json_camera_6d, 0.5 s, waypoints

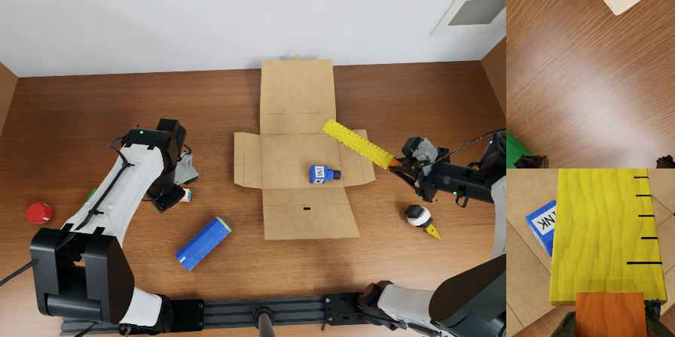R 327 -5 651, -61 -23 76, 62 -73 28, 20. L -236 81 719, -29 49 82, 70 69 -16, 47. Camera 797, -1 -37 -93
{"right": {"position": [0.327, -0.005, 0.651], "rotation": [-0.492, -0.641, -0.589, 0.622, -0.732, 0.277], "gripper": 0.020}, "left": {"position": [-0.236, 0.081, 0.719], "rotation": [0.649, -0.528, 0.548, 0.702, 0.693, -0.163], "gripper": 0.047}}

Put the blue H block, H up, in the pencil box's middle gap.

{"right": {"position": [0.327, -0.005, 0.651], "rotation": [-0.493, -0.640, -0.590, 0.622, -0.733, 0.275], "gripper": 0.016}, "left": {"position": [-0.161, 0.046, 0.717], "rotation": [0.876, 0.064, 0.479, 0.103, 0.944, -0.314], "gripper": 0.052}}
